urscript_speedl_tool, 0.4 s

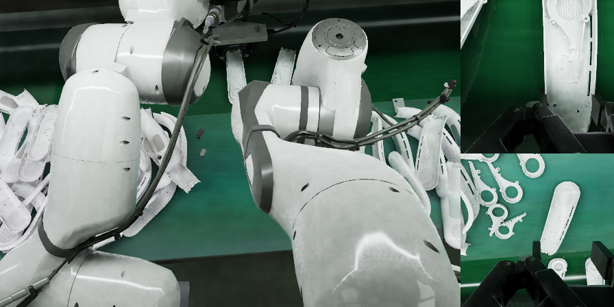R 132 726 450, 1 97 23, -100 0 4, 59. L -11 914 786, 1 100 -10, -99 0 -11, 48. Camera 939, -2 88 47, 100 2 0

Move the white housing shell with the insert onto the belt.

speedl(in_tool([0.000, 0.000, 0.000, 0.00, 0.00, 0.00]), a=5) # right
rq_move(86) # right
speedl(in_tool([0.000, 0.001, -0.001, -0.01, 0.01, 0.00]), a=5) # left
rq_move(43) # left
